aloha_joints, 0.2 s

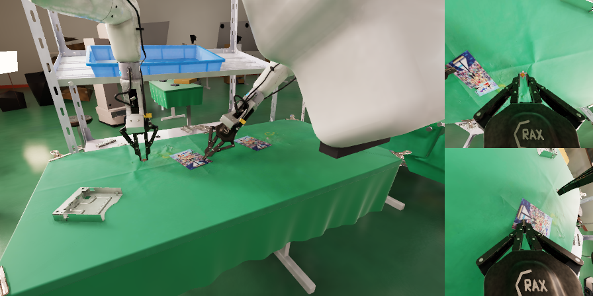R joints 86 -61 -81 80 -81 -41 -14, 340 89 16, 2 71 -70, 72 48 50, 0. L joints -118 50 95 -79 94 80 65, 405 291 38, 5 -1 -100, 23 97 0, 17. Camera -345 385 381, 81 -43 -40, -47 -88 0
[-2.056, 0.875, 1.651, -1.373, 1.648, 1.393, 1.126, 0.17, 1.499, -1.071, -1.413, 1.395, -1.405, -0.720, -0.251, 0.00]

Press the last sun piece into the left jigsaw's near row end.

[-2.056, 0.969, 1.654, -1.387, 1.666, 1.392, 0.938, 0.10, 1.499, -1.071, -1.413, 1.395, -1.405, -0.719, -0.251, 0.00]
